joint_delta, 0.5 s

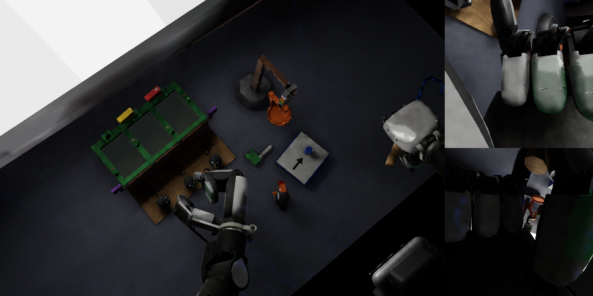R joints -75 -32 14 -113 -69 80, 240 -288 90, 5 25 -97, -96 28 3, 20, tips 30 95 69, 32 49 73, 19 75 5, 35 73 -7, 50 72 -24. L joints 45 -67 49 142 25 7, 451 118 75, 55 28 -79, 32 -94 -11, 40, tips 38 -111 67, 38 -46 70, 19 -76 8, 34 -74 -5, 46 -74 -24. Camera 274 178 1218, 17 -14 -97, -62 -78 0

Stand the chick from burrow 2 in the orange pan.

R500500500500500500480t500500500 L525450557595565404506t500500500i500500500
